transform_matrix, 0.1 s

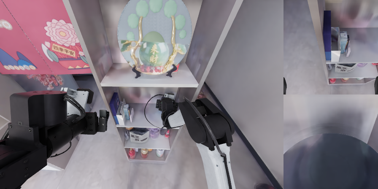R 572 -138 93, 94 -16 -31, -18 -98 -2, 97. L 269 203 332, 81 0 -58, 0 -100 0, 97. Camera 53 5 630, 74 6 -67, 6 -100 -3
right matrix: 0.298 -0.179 0.938 0.572 -0.071 -0.984 -0.165 -0.138 0.952 -0.018 -0.306 0.093; gripper: 0.097
left matrix: 0.580 -0.001 0.815 0.269 -0.001 -1.000 -0.001 0.203 0.815 0.000 -0.580 0.332; gripper: 0.097

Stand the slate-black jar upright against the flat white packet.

right matrix: 0.333 -0.179 0.926 0.568 -0.062 -0.984 -0.168 -0.138 0.941 -0.002 -0.338 0.071; gripper: 0.094
left matrix: 0.580 -0.003 0.815 0.269 -0.002 -1.000 -0.002 0.203 0.815 -0.001 -0.580 0.332; gripper: 0.098
